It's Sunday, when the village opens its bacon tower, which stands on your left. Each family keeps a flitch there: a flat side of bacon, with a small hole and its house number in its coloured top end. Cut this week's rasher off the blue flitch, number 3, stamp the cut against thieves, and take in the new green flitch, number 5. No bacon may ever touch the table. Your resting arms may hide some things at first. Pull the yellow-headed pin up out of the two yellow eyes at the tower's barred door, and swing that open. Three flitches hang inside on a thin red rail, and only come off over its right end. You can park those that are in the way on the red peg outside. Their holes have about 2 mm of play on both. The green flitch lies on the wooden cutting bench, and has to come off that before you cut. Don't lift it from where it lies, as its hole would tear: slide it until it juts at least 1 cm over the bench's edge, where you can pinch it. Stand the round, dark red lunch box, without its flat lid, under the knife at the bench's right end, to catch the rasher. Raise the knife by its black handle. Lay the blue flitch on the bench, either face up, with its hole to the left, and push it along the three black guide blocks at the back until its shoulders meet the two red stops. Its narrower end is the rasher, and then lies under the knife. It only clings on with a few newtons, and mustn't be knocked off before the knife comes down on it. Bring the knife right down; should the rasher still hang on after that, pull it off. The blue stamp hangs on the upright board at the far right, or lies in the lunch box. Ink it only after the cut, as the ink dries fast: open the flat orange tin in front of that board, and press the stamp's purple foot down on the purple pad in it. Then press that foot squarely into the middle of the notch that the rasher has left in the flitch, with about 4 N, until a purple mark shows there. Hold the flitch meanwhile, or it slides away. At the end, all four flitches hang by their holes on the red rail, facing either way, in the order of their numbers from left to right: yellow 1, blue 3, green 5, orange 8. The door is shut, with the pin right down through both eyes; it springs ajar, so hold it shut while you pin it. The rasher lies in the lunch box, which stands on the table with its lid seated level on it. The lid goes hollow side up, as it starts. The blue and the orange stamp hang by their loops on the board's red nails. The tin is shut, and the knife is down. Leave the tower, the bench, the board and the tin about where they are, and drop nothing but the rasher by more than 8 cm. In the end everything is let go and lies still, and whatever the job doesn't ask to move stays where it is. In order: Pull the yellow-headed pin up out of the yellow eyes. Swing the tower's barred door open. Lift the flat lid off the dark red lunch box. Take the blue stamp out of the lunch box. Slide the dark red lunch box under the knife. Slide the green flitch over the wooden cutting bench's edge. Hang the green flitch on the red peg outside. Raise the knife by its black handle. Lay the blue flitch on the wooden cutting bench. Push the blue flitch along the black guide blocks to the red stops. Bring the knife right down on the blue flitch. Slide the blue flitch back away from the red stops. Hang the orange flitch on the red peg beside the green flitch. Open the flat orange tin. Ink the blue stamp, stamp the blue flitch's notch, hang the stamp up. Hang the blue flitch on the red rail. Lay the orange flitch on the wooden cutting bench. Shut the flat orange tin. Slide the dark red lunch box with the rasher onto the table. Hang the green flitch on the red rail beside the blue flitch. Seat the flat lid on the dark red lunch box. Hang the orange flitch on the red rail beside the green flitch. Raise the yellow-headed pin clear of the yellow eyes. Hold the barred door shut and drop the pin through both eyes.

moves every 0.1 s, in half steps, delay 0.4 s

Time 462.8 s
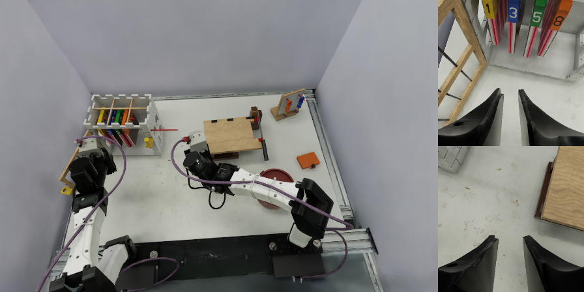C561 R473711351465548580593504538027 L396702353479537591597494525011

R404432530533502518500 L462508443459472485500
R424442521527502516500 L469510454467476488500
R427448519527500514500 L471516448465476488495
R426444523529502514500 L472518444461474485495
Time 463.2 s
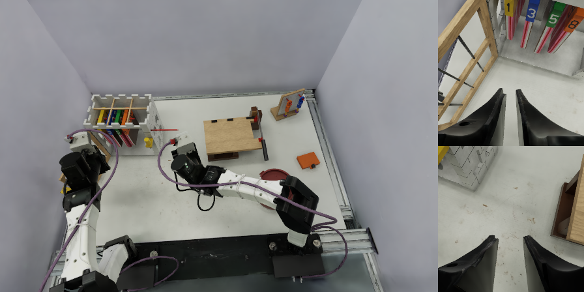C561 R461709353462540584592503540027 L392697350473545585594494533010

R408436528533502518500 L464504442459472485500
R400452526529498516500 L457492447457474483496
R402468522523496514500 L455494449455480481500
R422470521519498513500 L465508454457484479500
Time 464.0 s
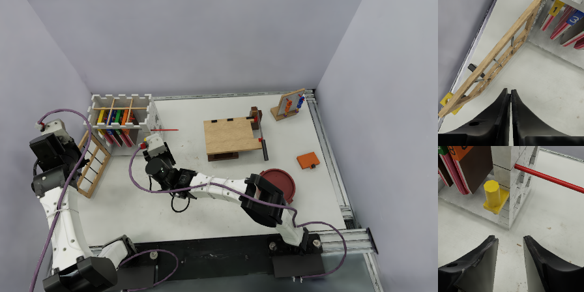C561 R434709358456522587589501545027 L379684345462563568586497551000

R486482537507504508500 L458538463458494471500
R490470537507504510500 L462526468465494476500
R492466534507504510500 L455532485477494484500
R496466528507502508500 L464538496487496491500
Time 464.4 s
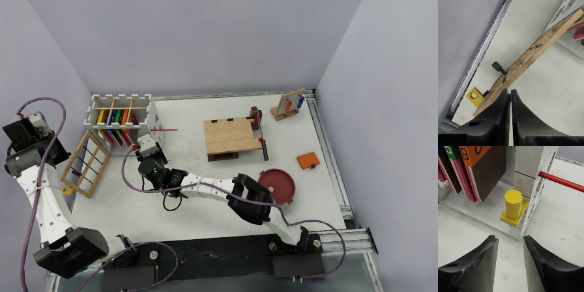C561 R428714361455520587589500546027 L369684344464576555583498556000

R495464522507502510500 L453526511496494498500
R495464520507502510500 L461518512
R495464520505502508500 L474534506
R497466520505502508500 L488548497
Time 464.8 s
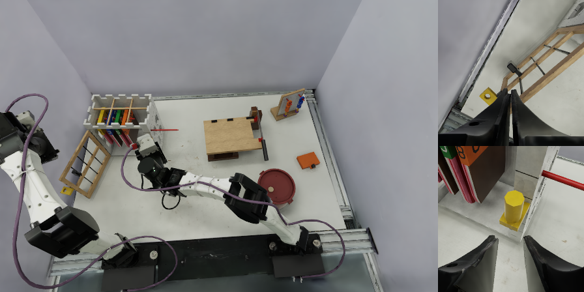C561 R428714363456520588589500545027 L359686344467582547581499559000

R497470518505502508500 L495560492494498496500
R501482514504500504500 L501556484492498494500
R500492506 L505540478492498494500
R498496500 L508532476492498494500
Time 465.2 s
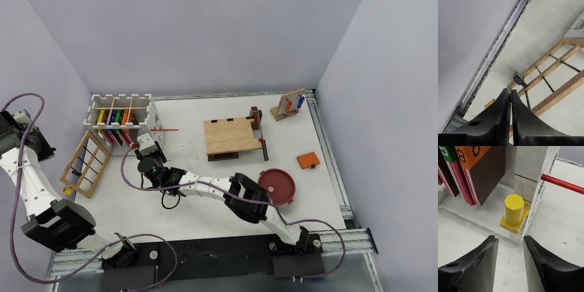C561 R427712364456518588589501545027 L354688348465580548580499560000

R496496496 L512534471491498491500
R496498496 L516534469491498491500
R498498498 L516532467491498491500
L516530467491498491500
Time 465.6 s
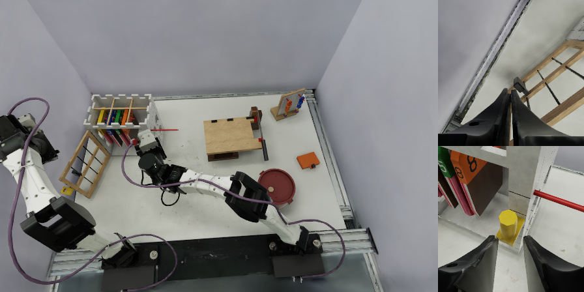C561 R427710366456515589590502544027 L354694348466582546580499560000

L518526467491498491500
L516522469492498494500
L516518471492498494500
L514514473494498496500
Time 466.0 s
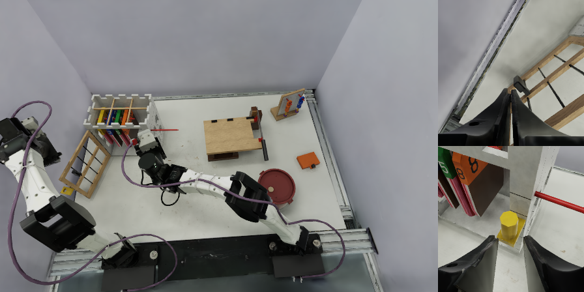C561 R427710366456515588589502545027 L355698347468584544580499560000

L512510475494498496500
L512510475494498496500
L512510475494498496500
L512510477494498496500
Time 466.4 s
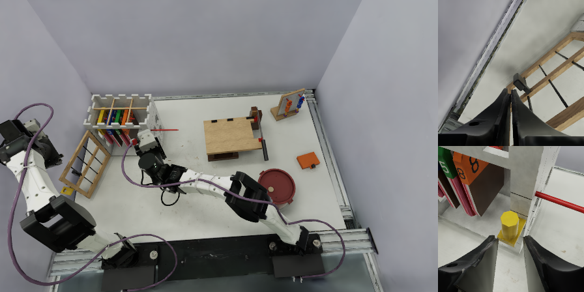C561 R427710366455515588589502545027 L355699346468584543580499560000

L509508481494498496500
L507508488494500496500
L507508490494500496500
L504508494
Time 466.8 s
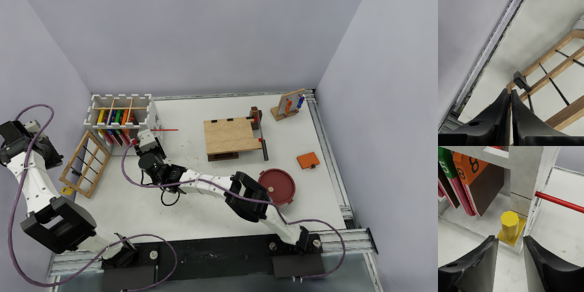C561 R427710366455515588589502545027 L356699345468585543579499561000

L502506496
hold
hold
hold
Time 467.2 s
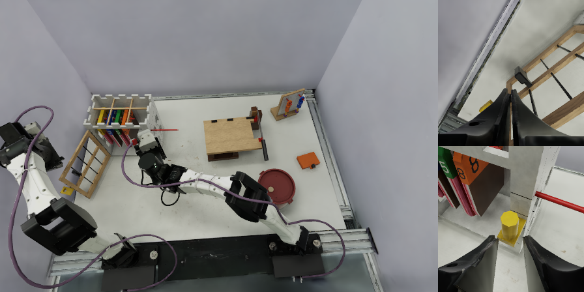C561 R427710366455515588589502545027 L357700343470586541579499561000

L498502502
L498502502
L498502502
L498502502
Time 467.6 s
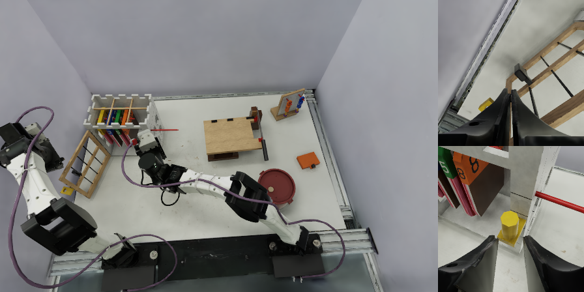C561 R427710366455515588589502545027 L357700343470586541579499561000

L498502502
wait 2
R498502502
R496504504
R491506511
R487506519
R484512525
R486524529498498496500
R492528530498500494500
R496524530
R499520522498500496472
R499516514498500496472
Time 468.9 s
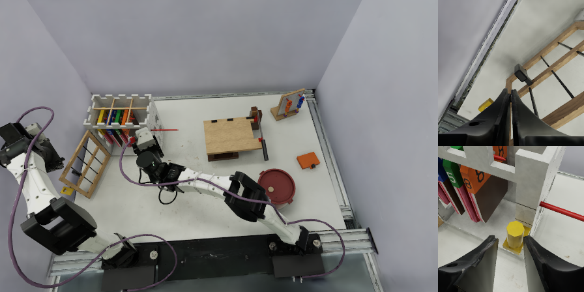C561 R424708367455514588589504545027 L357700343470587540579499561000

R497516508498500498481
R497516508498500498482
R497516508498500498482
R497510508500500500490
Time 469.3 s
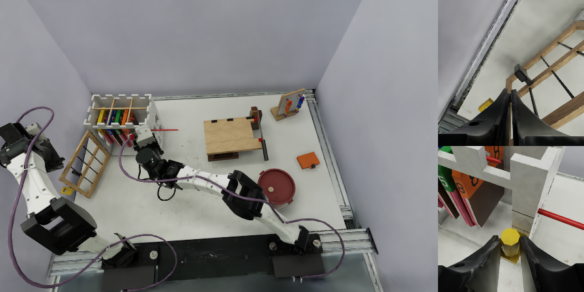C561 R424709371456514589590503544019 L357700343470587540579499561000

R498504506
R502488506502500504490
R502474506502500506490
R506454504503500510490
